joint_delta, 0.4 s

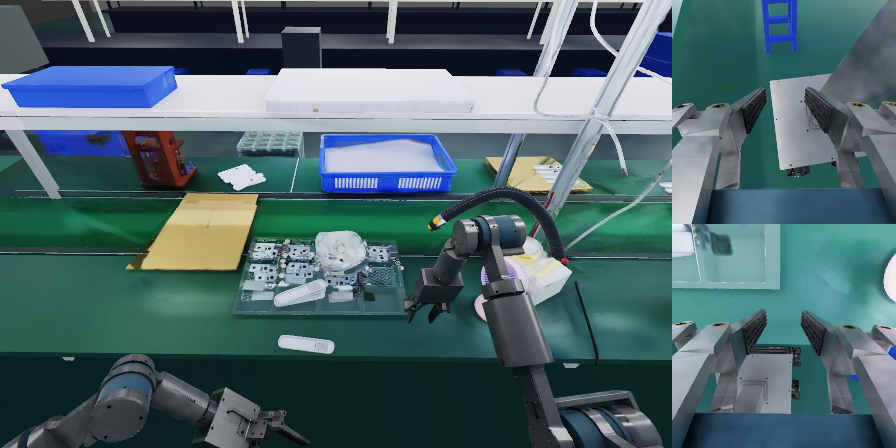R joints 138 -95 -94 -68 -2 104 7, 539 -219 89, 22 0 -98, -1 -100 -1, 46. L joints -87 -70 140 -124 -39 76 42, 242 71 59, -9 -64 -76, -99 14 1, 52. Torso joints 28. Base. Camera 49 2 797, 78 0 -63, 0 -100 0

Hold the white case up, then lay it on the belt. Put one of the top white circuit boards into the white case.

R500500500500500500500501 L500500500500500500500501 B519504500
